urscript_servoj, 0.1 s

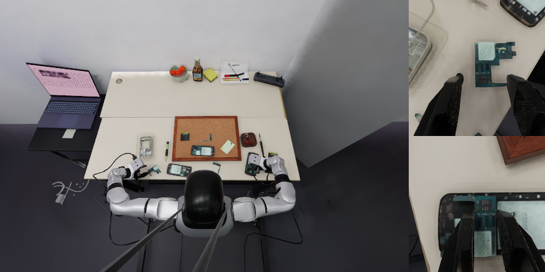R joints -25 -76 33 17 26 -3 66, 244 -252 21, 14 52 -84, 97 -25 0, 20. L joints -13 88 -46 34 -59 -24 -64, 215 323 41, 36 -55 -75, -82 -57 3, 41. Camera -46 -2 1002, 44 1 -90, 1 -100 -1
servoj([-0.4328, -1.3178, 0.5780, 0.3050, 0.4490, -0.0589, 1.1443]) # right
rq_move(193) # right
servoj([-0.2284, 1.5299, -0.8060, 0.5918, -1.0339, -0.4160, -1.1109]) # left
rq_move(126) # left

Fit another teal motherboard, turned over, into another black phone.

servoj([-0.4370, -1.3168, 0.5813, 0.2956, 0.4482, -0.0457, 1.1400]) # right
rq_move(224) # right
rq_move(127) # left
